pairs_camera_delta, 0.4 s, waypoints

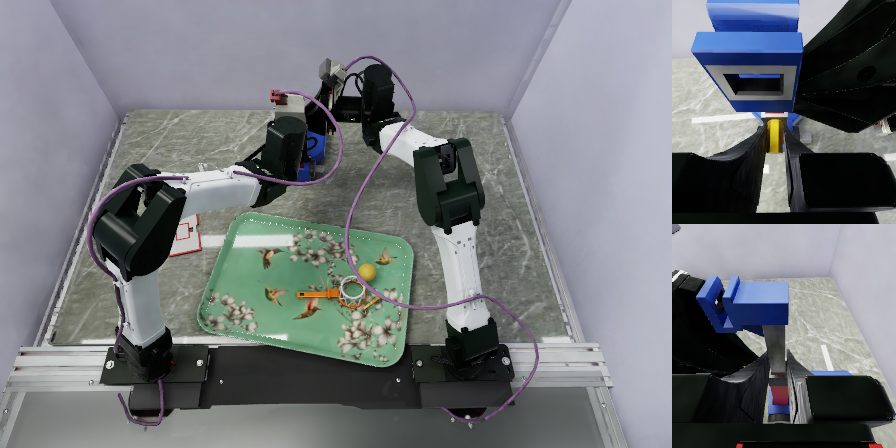R -87 -239 937, -100 -5 2, 5 -85 52, 16. L -94 -199 953, 5 -68 73, 100 4 -3, 16. Camera 878, 1 -53 -85

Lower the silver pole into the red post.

R: position x=-1 y=+1 z=+1 rotation rx=-0.3 ry=+0.0 rz=+0.1 grip=+15 | L: position x=+1 y=+0 z=-2 rotation rx=+0.7 ry=-0.3 rz=+0.2 grip=-14
